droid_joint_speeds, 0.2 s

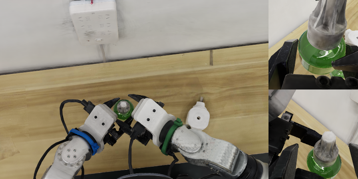R joints -31 -35 27 -42 52 54 -10, 252 22 231, 54 73 -42, 80 -60 -1, 52. L joints -12 28 -16 -40 -18 52 -17, 260 25 189, 61 -64 -46, -73 -69 -2, 43. Camera 105 13 1043, 23 -1 -97, -6 -100 0

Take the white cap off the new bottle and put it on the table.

[-0.06, 0.05, 0.09, 0.12, -0.08, -0.07, 0.05, 0.84, 0.01, 0.00, -0.01, 0.03, 0.02, -0.05, -0.01, 1.00]
